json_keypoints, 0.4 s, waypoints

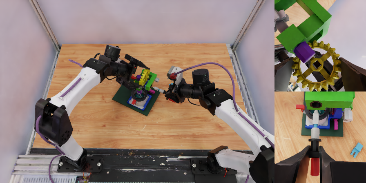R 272 -94 205, 42 76 -49, 89 -46 5, 18. L 331 15 251, 31 -70 -64, 64 -35 69, 80. Camera -172 22 954, 52 2 -86, 1 -100 -2
{"right": {"points": [221.9, -186.1, 264.4, 255.4, -85.8, 204.6, 288.8, -102.9, 206.4]}, "left": {"points": [294.3, 99.5, 327.4, 363.3, -2.4, 285.4, 299.3, 32.3, 216.2]}}

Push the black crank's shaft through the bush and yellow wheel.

{"right": {"points": [222.0, -186.1, 264.4, 261.1, -88.7, 204.9, 283.2, -100.0, 206.1]}, "left": {"points": [294.2, 100.1, 320.6, 359.2, 0.9, 273.7, 303.9, 30.3, 214.3]}}
